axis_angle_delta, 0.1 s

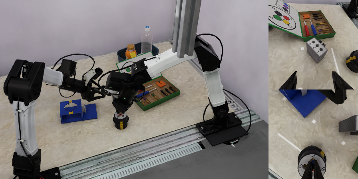R 171 7 86, 33 25 -91, 62 -79 0, 6. L 311 46 92, -5 -86 -51, -100 3 5, 59. Camera -643 245 909, 72 -27 -64, -36 -93 -1

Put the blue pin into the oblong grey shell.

right position: 0.0 -0.1 3.4; rotation: 0.94 -0.35 -0.03 0.5; gripper: 0.0
left position: 0.4 -0.8 0.8; rotation: -0.68 -0.39 -0.62 6.0; gripper: 6.0
